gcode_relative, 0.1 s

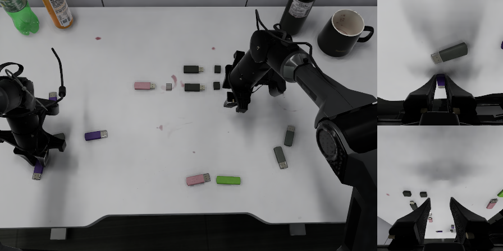R 395 -114 56, 0 25 -97, -100 1 0, 42. L 245 327 15, -34 5 -94, -15 -99 0, 19. Camera 0 -1 852, 37 -2 -93, 0 -100 2

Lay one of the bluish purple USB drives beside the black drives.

T1 G91 G1 X0.0 Y0.0 Z0.0 A0.0 B0.0 C0.0 S42.4
T2 G91 G1 X0.0 Y0.6 Z2.9 A0.0 B0.0 C0.0 S9.0
